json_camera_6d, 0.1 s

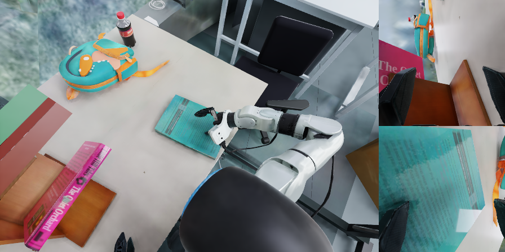R 45 -7 674, -80 10 60, -44 -77 -47, 78. L -163 300 508, -8 -77 63, 1 63 77, 67. Camera 672, 0 -43 -90
{"right": {"position": [0.045, -0.007, 0.674], "rotation": [-0.410, 0.635, -0.654, -0.444, -0.766, -0.465], "gripper": 0.078}, "left": {"position": [-0.163, 0.300, 0.508], "rotation": [0.997, -0.069, 0.037, 0.015, 0.634, 0.773], "gripper": 0.067}}

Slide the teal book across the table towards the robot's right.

{"right": {"position": [0.101, -0.028, 0.696], "rotation": [-0.472, 0.611, -0.636, -0.481, -0.783, -0.395], "gripper": 0.080}, "left": {"position": [-0.163, 0.300, 0.508], "rotation": [0.997, -0.070, 0.038, 0.015, 0.635, 0.772], "gripper": 0.068}}
